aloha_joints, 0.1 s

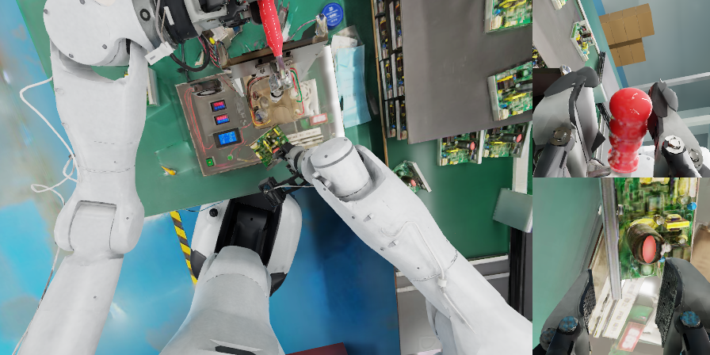R joints 3 -69 -22 -78 -76 -57 -3, 405 -14 175, -14 32 -94, 62 77 17, 44. L joints 35 -80 -86 -54 -6 -4 -64, 647 101 440, 49 -87 0, -21 -12 97, 31. Camera 465 53 777, -21 -5 -98, 28 -96 -1
[0.616, -1.394, -1.498, -0.936, -0.105, -0.075, -1.109, 0.26, 0.048, -1.210, -0.384, -1.355, -1.332, -0.987, -0.047, 0.36]

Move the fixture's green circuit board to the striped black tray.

[0.616, -1.394, -1.498, -0.936, -0.105, -0.075, -1.109, 0.26, 0.178, -1.498, -0.771, -1.032, -1.339, -0.971, -0.421, 0.28]
